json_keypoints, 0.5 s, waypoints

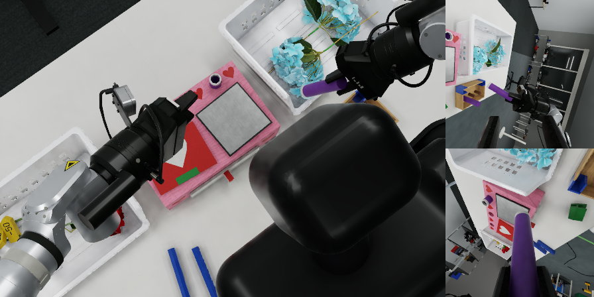R 234 -263 302, 25 57 -78, -87 -23 -44, 28. L 339 20 432, 18 -91 -37, 19 -34 92, 47. Camera 104 121 1354, 15 -11 -98, -60 -80 0
{"right": {"points": [204.0, -331.2, 396.1, 254.4, -257.2, 312.7, 213.0, -268.3, 291.5]}, "left": {"points": [317.3, 128.8, 476.9, 345.5, 8.1, 463.4, 332.5, 31.0, 401.2]}}

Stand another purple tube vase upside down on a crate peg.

{"right": {"points": [139.3, -366.0, 289.7, 144.8, -327.5, 175.7, 124.9, -329.6, 175.8]}, "left": {"points": [317.4, 128.7, 477.1, 345.4, 7.9, 463.8, 332.4, 30.9, 401.1]}}
